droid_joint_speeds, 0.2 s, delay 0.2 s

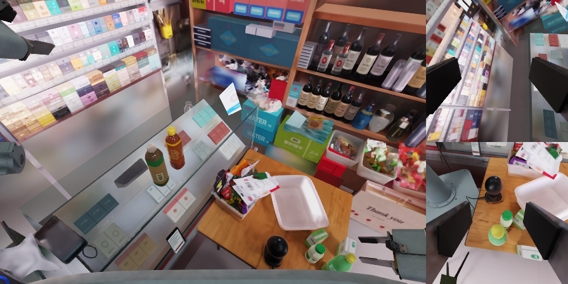R joints -114 63 138 -84 81 103 -105, 267 -545 334, 31 67 -68, 91 -42 0, 67. L joints 9 70 -75 -110 155 -121 -157, 531 420 977, 89 2 -45, -30 -70 -64, 88. Base. Camera 24 0 1125, 71 0 -70, -1 -100 0

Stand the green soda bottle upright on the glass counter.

[0.13, 0.01, -0.22, 0.55, -0.14, -0.29, -0.50, 0.25, 0.00, 0.00, 0.00, 0.00, 0.00, 0.00, 0.00, 0.00, 0.000, 0.000, 0.00]
